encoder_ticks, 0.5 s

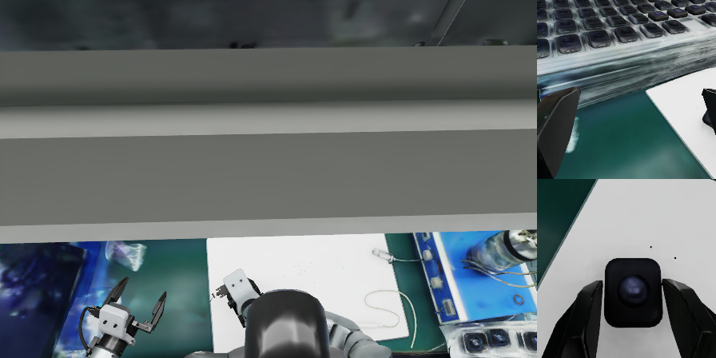R joints -39 2 61 -11 68 47 -71, 187 103 35, 57 34 -75, 51 -86 0, 40. L joints 11 19 79 -41 -23 50 -83, 156 288 195, 91 -33 -25, -34 -94 1, 82. Camera 43 46 1050, 39 -1 -92, 1 -100 2
1602,2067,2740,1928,2820,2584,1241,40,2169,2265,2951,1586,1786,2614,1107,82

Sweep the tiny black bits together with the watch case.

1586,2084,2777,1961,2803,2583,1284,36,2169,2265,2951,1586,1786,2614,1107,82
